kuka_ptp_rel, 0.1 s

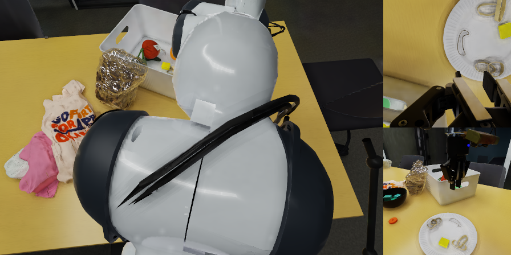R joints -9 -5 -16 -127 1 121 -99, 458 -213 184, -2 3 -100, -95 30 3, 33. Camera -7 -8 820, 47 -9 -88, -19 -98 0

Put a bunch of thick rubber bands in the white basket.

PTP_REL {A1 -1.28, A2 -0.95, A3 -1.56, A4 -2.76, A5 -0.64, A6 2.00, A7 -2.67}
GRIP(33.4)
